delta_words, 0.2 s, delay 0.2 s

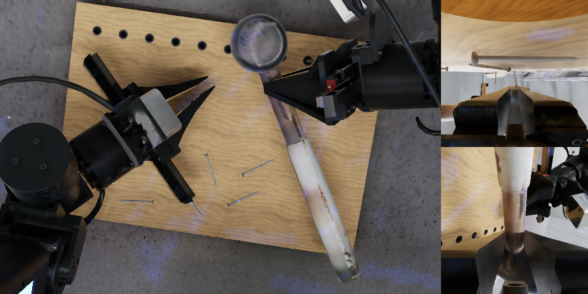R 29 612 -28, -89 45 -9, -43 -89 -18, 20. L -50 654 -32, 77 37 52, -56 1 83, 9. Camera 708, -4 99 -14, 100 5 0

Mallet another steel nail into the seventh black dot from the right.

R right 3 down 8 near 1 tipnear 1 cw 1 tipright 2 close 20 L right 1 up 4 near 1 tipaway 1 close 1
